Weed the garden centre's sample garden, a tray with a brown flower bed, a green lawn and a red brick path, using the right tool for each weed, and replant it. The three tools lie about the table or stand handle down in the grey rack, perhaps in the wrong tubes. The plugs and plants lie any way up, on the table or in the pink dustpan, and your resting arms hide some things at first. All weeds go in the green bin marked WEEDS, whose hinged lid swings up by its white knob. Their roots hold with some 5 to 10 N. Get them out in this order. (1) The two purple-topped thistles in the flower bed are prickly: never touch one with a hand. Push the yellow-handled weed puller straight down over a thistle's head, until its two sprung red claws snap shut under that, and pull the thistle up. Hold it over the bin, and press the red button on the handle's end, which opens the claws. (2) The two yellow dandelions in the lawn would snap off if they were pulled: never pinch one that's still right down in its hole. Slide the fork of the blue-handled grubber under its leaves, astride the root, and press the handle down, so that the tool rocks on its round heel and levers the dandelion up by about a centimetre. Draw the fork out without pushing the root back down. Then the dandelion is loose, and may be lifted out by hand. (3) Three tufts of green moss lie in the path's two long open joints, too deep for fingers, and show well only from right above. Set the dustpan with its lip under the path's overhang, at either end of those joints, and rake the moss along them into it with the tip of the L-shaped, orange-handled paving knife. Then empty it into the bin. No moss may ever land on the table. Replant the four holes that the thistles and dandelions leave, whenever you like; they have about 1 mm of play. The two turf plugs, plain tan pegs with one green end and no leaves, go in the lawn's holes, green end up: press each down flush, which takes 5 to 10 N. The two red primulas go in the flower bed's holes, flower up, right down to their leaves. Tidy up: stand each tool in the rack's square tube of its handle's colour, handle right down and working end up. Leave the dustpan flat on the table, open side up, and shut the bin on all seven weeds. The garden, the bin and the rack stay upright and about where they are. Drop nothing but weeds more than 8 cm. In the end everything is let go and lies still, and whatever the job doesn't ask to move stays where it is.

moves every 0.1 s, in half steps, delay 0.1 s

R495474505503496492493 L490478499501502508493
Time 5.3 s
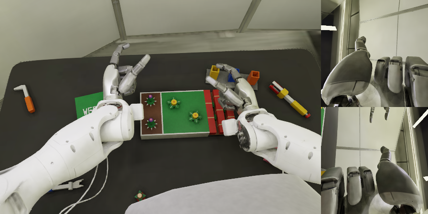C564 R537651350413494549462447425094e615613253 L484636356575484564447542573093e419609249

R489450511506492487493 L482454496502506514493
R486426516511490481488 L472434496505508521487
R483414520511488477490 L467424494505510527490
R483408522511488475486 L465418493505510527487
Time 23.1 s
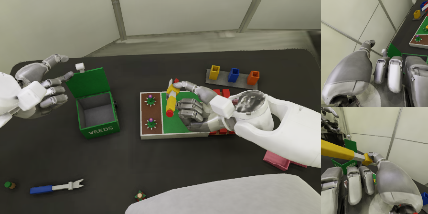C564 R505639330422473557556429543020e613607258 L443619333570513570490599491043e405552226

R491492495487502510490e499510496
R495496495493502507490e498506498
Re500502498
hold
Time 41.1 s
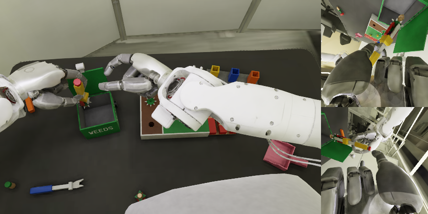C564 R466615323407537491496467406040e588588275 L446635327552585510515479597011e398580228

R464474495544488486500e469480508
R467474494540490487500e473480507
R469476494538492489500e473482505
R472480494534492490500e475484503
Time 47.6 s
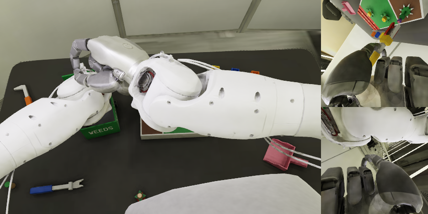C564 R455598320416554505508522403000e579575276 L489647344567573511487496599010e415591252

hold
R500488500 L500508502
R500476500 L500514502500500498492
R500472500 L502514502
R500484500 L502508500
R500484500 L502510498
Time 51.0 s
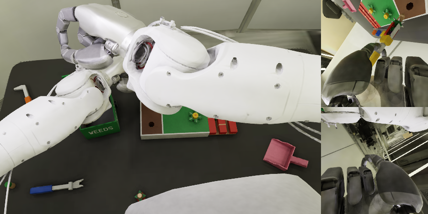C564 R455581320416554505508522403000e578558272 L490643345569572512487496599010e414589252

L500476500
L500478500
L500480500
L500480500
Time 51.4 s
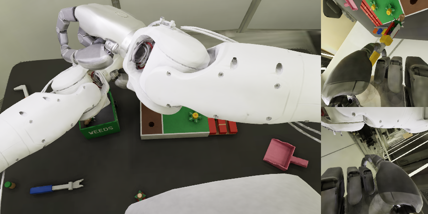C564 R455581320416554505508522403000e578558272 L490638345569572512487496599010e413587251

L500482500
L500484502
L500486500
L500488500
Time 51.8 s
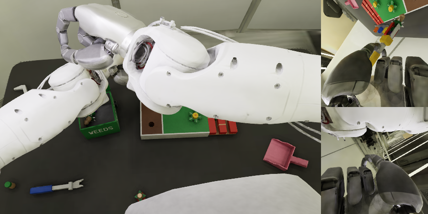C564 R455581320416554505508522403000e578558272 L490635345569572512487496599010e413586250

Re497488496 L500490500
Re497488496 L500490500
L500494500
L500494500
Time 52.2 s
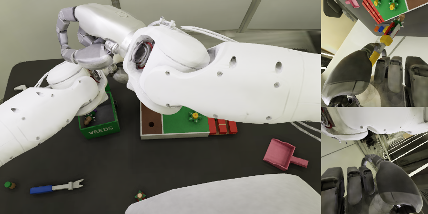C564 R455581320416554505508522403000e577557272 L490633345569572512487496599010e413585250

L500492500
L500492500
L500492500
L500492500
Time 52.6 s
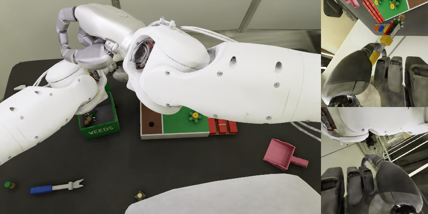C564 R455581320416554505508522403000e577557272 L490631345569572512487496599010e412585250

L500492500
L500492498
L500492498
L500492500
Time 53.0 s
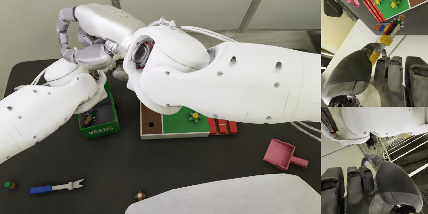C564 R455581320416554505508522403000e577557272 L490630345569572512487496599010e412584250

L500492500
L500492500
L500496500
hold
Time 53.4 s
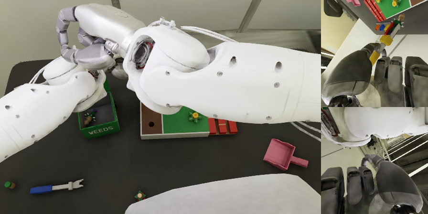C564 R455581320416554505508522403000e577557272 L490629345569572512487496599010e412583249

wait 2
L490500499502500502492e497496496
L469504494507500507492e488484486
L443510488512500514492e479472475
L422512482516500518492e473466462
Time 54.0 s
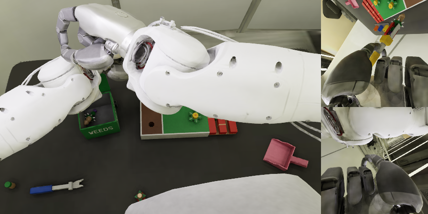C564 R455581320416554505508522403000e577557272 L483630343565575515487491599010e409580246

L407512472518500518492e466464451
L406516463516498516492e467468445
L415516459514500514492e471474446
L429514458513500510492e474482450
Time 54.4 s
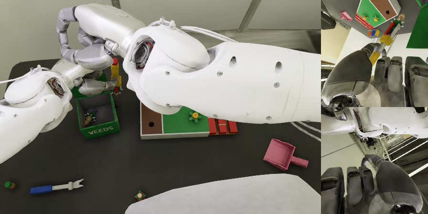C564 R455581320416554505508522403000e577557272 L464633336555580524489478597010e403574236

L448512463509500505492e481490459
L471508476e489496474
L489502492e497500492
hold
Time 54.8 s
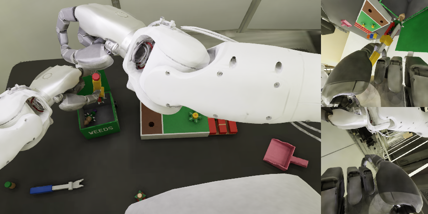C564 R455581320416554505508522403000e577557272 L457635330553580528490474596010e400572230

hold
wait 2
R504514503e505514505
R515546510e516548514
R528582520e530582520
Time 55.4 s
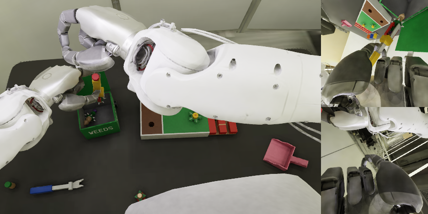C564 R457588322416553505508522403000e580565273 L457635330553580528490474596010e400572230

R536602521498500498500e534600517
R536598517e533594508
R527566512498502498500e522562501
R512528504e510526499
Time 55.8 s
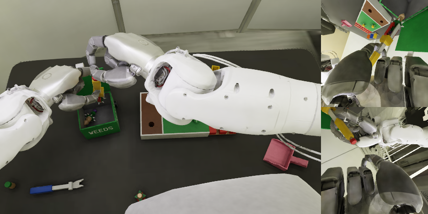C564 R463604325417555505508521403000e584578275 L457635330553580528490474596010e400572230

R502504500
hold
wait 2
R497512504
R495524507
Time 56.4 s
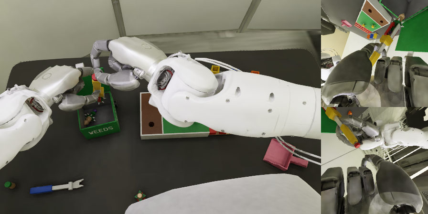C564 R464605325417555505508521403000e585581276 L457635330553580528490474596010e400572230

R493524505
R493522505
R493524505
R495526505
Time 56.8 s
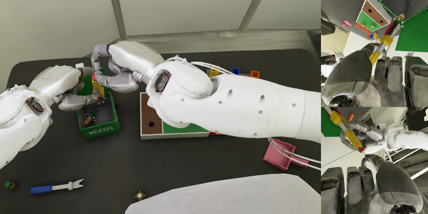C564 R462611327417555505508521403000e583583276 L457635330553580528490474596010e400572230

R495524505
R496520503
R496516501
R498516502
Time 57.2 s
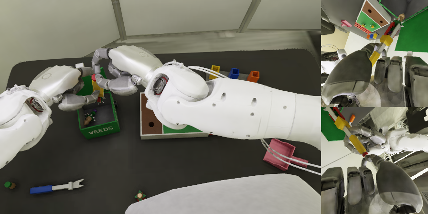C564 R461615328416554506508522403000e581585276 L456635330553580528490474596010e400572230

R498518502
R498514502
R500510500 L504496499
R502508500 L506496499
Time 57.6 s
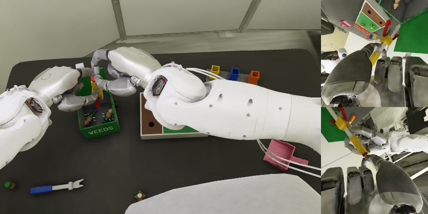C564 R461615328416554506508522403000e581586276 L456636330552581528489474596010e400572230

R502508500 L506496501
R507484493 L504494501
R512458487 L504494501
R514436486 L502496502
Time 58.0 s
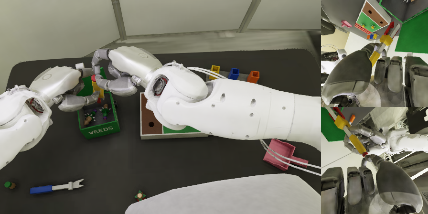C564 R462612326417555505508521403000e582583276 L457635330553580528490474596010e400572230

R514426486e521450495
R511442489e515456494
R509458493
R504480497
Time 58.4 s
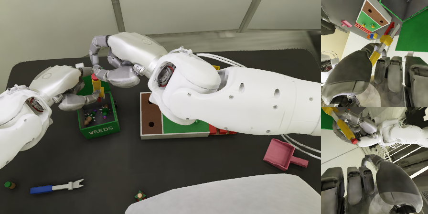C564 R464599324417555505508521403000e586576275 L457635330553580528490474596010e400572230

R502496500
hold
hold
L502502498e500500500
L506504497497500496492e502502502
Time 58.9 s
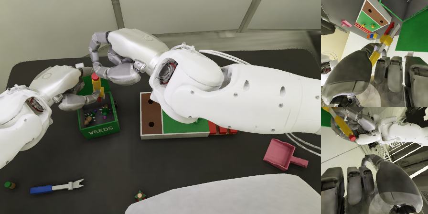C564 R465598324417555506508522403000e586575275 L457635330553580527490474596010e400572230

L515506496491500491492e503504506
L525510495487498488492e503508510
L533514492484498484492e504510513
L540518489479498477492e506512517
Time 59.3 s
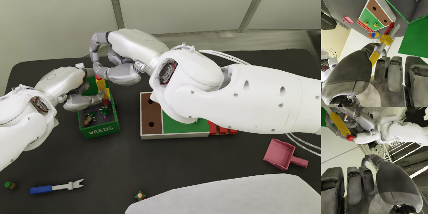C564 R465598324417555505508521403000e586575275 L462637330560577522486483598010e401574232

L546518486475498475492e508516517
L553516483473498472492e508518519
L559516481470498468492e509522521
L565514480468498464492e511526522
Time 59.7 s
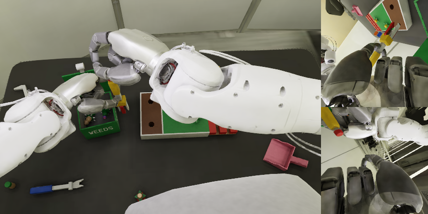C564 R465598324417555505508521403000e586575275 L475640326578562507483511598010e403578237

L569512479465498459492e511530522
L572508475463498457492e513534522
L572504475462498455492e514536520
L572498477460498452492e514540518
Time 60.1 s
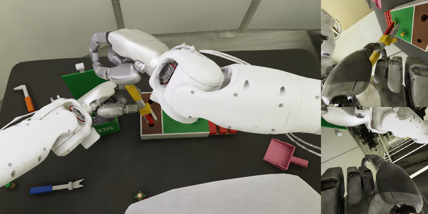C564 R465598324417555505508521403000e586575275 L491642321595532495490543590010e405586241

L567494479458496450492e514542516
L563490482458496448492e514544514
L556486485459494446492e517548510
L550482490459492444492e515550506
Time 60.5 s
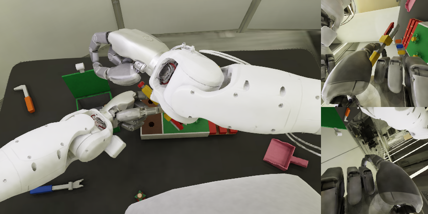C564 R465598324417555505508521403000e586575275 L503639318600495495507567574010e408594243

L541482495459492444492e518550504
L530482500459490444492e516550500
L521484507459488444492e517550496
L513488510461488446492e517550494
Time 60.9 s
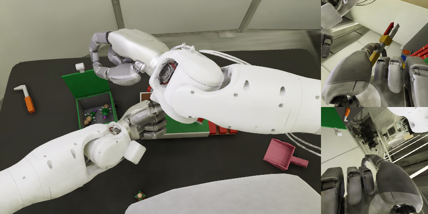C564 R465598324417555505508521403000e586575275 L510635318588454511534579551010e412605243

L502492512462486449492e515546490
L494498517464484449492e516544488
L487504519466484453492e516542486
L484510518468484455492e514540484
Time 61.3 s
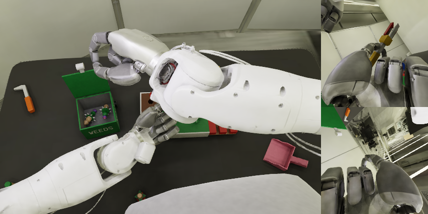C564 R465598324417555505508521403000e586575275 L510634322563432537558573535010e415615241

L480514516471484460492e512536483
L478516513474484464492e510530483
L478518511478486469492e510526485
L481518510481488475492e508522487
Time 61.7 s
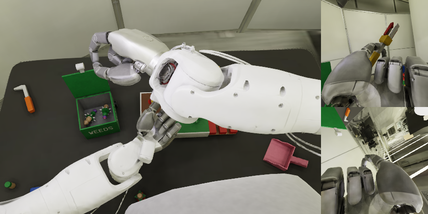C564 R465598324417555505508521403000e586575275 L505637325538427557574561529010e418621238

L483516508484490480492e506516489
L487512504490492487492e505512493
L494506501495496493492e503506494
Le500502498
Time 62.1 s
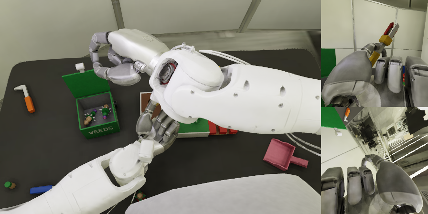C564 R465598324417555505508521403000e587575275 L503640326527429565578556529010e419624236

hold
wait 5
R510502503e506500499
R535510513496500503500e529510494
R567518527491500509500e554526487
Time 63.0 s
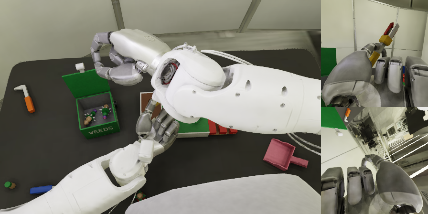C564 R468599325416554504508520402000e591577273 L503639326526429565578555529010e419624236

R598528535488502513500e576538476
R625536534486504516500e592544464
R641542529486504518500e599544450
R651544520487504519500e597542438
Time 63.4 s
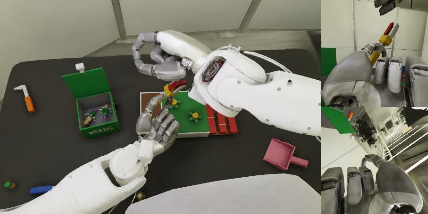C564 R493607331410544500505511401000e607585266 L503639326526429565578555529010e419624236

R650540510489506519500e592536429
R639536498490508517500e578526428
R620530492492506513500e563516434
R592520490497504510500e545510447
